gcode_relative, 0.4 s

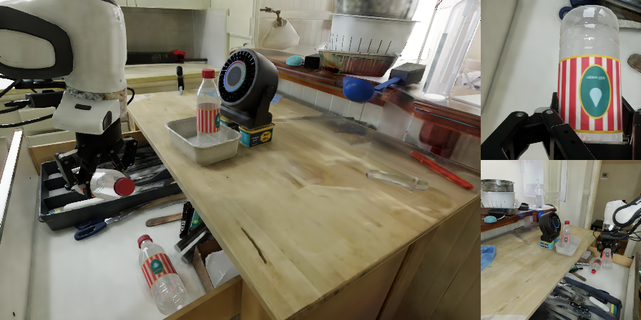R 339 -127 -3, -7 17 -98, 100 7 -6, 58. Camera 192 -631 312, 65 59 -47, 69 -72 4

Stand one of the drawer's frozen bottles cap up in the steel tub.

G91 G1 X63.5 Y10.8 Z62.8 A-14.1 B-2.7 C7.7 S18.6
